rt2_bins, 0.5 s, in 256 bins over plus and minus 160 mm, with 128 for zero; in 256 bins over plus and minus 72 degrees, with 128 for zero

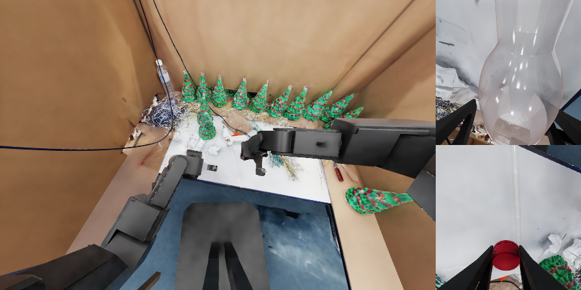R 448 -99 80, 7 24 -97, -11 97 24, 32. L 432 155 30, 38 27 -88, -92 17 -34, 79. Base. Camera 217 27 592, 50 0 -87, 0 -100 0

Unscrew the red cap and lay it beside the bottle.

0 130 167 117 128 128 129 187 123 123 145 115 131 122 51 128 128 128
